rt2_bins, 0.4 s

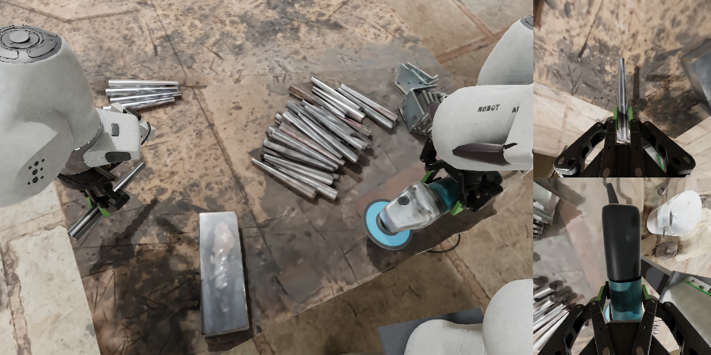R 278 -420 93, -19 -6 -98, -93 -30 20, 70. L 347 187 80, -7 8 -99, -68 -74 -1, 22. Camera 69 -1 703, 42 -15 -90, -17 -98 8

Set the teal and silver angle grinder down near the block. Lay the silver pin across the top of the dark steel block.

0 128 128 128 128 128 128 168 128 128 128 128 128 128 255
